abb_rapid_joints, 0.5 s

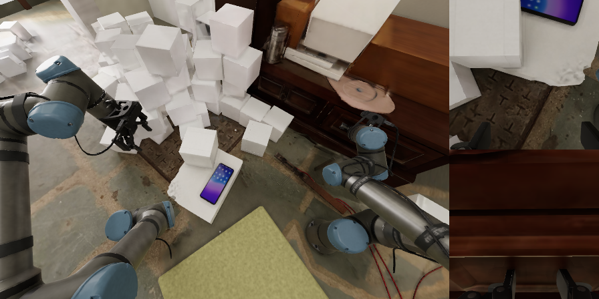R joints -72 -73 -140 -25 55 42, 475 -602 229, 60 -44 -67, -59 -81 0, 44. L joints -73 -62 -100 -113 77 116, 294 337 392, -4 -26 -97, -99 15 0, 87. Camera -21 2 923, 47 4 -88, 4 -100 -3
T_ROB_R: MoveAbsJ [-72.2,-72.8,-139.7,-25.1,54.9,42.5], vmax, fine, tool0;
T_ROB_R: g_MoveTo 44.3;
T_ROB_L: MoveAbsJ [-73.1,-62.3,-99.8,-113.3,77.3,115.7], vmax, fine, tool0;
T_ROB_L: g_MoveTo 87.1;

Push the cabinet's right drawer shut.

T_ROB_R: MoveAbsJ [-74.1,-75.3,-138.3,-22.8,56.0,40.5], vmax, fine, tool0;
T_ROB_R: g_MoveTo 44.1;
T_ROB_L: g_MoveTo 87.6;
